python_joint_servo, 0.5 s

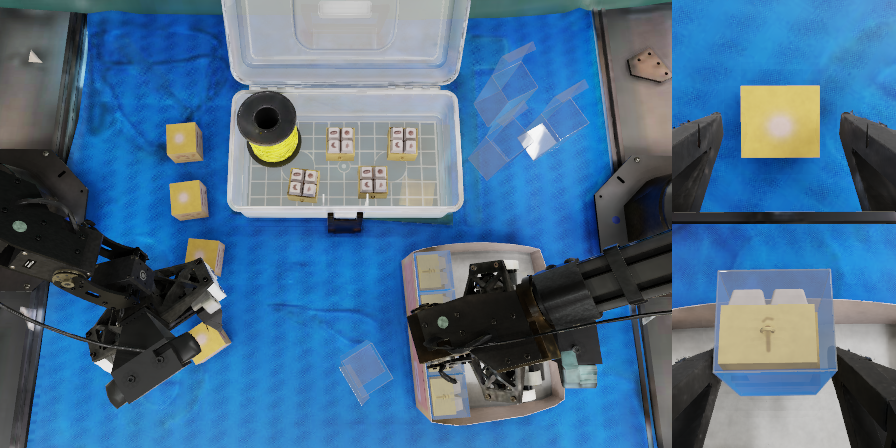R joints 22 22 14 14 99 -166, -140 -234 94, 5 -74 -67, -100 -6 0, 51. L joints -21 -9 52 -37 27 64, -162 190 73, -39 -28 -88, -58 82 0, 56. Camera -138 10 678, 20 0 -98, 1 -100 0
right.servo_j([0.380, 0.392, 0.247, 0.242, 1.734, -2.892])
right.gripper.move(0.051)
left.servo_j([-0.360, -0.157, 0.907, -0.639, 0.476, 1.113])
left.gripper.move(0.056)

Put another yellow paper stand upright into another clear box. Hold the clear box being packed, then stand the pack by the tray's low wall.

right.servo_j([0.388, 0.459, 0.282, 0.245, 1.644, -2.911])
right.gripper.move(0.040)
